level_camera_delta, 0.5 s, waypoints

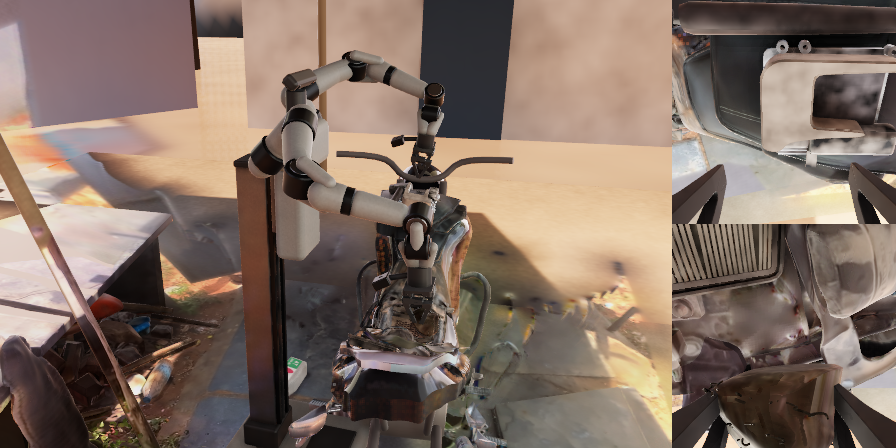R 197 695 1248, 4 100 -9, 25 8 97, 53. L 281 517 1935, -8 98 18, 24 -15 96, 71. Base. Camera 1674, 0 34 94, 100 0 0

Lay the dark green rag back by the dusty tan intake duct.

R494560491501500502476 L500500500500500500501 B500500500
